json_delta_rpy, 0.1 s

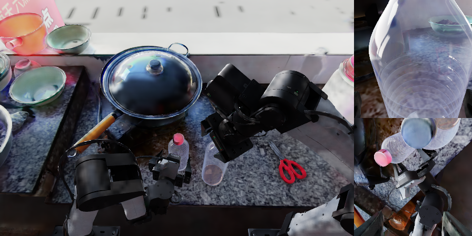R 168 -65 315, 22 32 -92, -79 -49 -36, 55. L 252 34 77, 96 -24 -12, -25 -97 -4, 97. Camera -116 9 791, 60 2 -80, 2 -100 -1

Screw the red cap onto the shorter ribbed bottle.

{"right": {"grip": 0.57}, "left": {"position": {"x": -13.3, "y": 6.8, "z": 7.0}, "rotation": {"roll": 0.3, "pitch": 0.5, "yaw": -2.1}, "grip": 1.00}}
